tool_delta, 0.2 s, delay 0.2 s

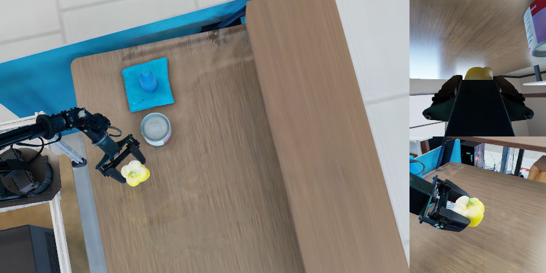R -153 1227 184, 59 59 -55, 72 -6 70, 45. Camera 1318, 0 98 20, 100 0 0

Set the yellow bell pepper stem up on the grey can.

R505537475473503481456
